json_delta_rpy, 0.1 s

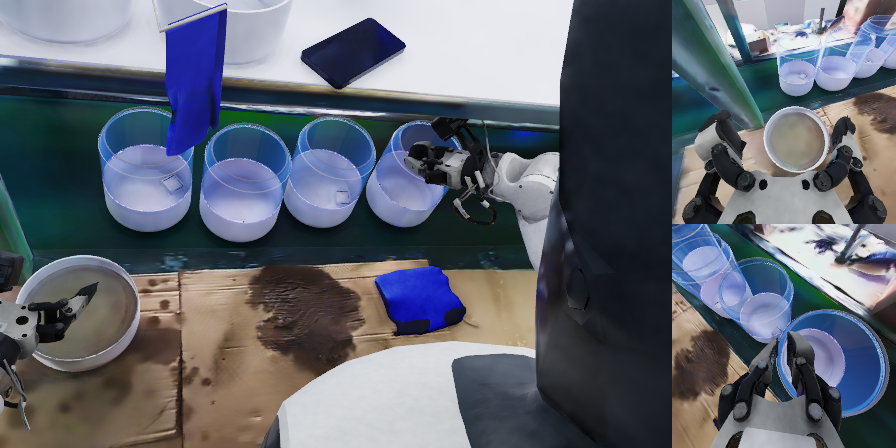R 585 -224 206, 62 60 -50, 69 -72 0, 11. L 358 353 222, 93 -25 -27, -26 -96 -2, 120. Camera 2 205 879, 52 -31 -80, -17 -95 26

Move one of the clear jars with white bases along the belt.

{"right": {"position": {"x": 2.2, "y": -5.7, "z": -0.1}, "rotation": {"roll": 0.0, "pitch": 0.1, "yaw": -2.3}, "grip": 0.00}}
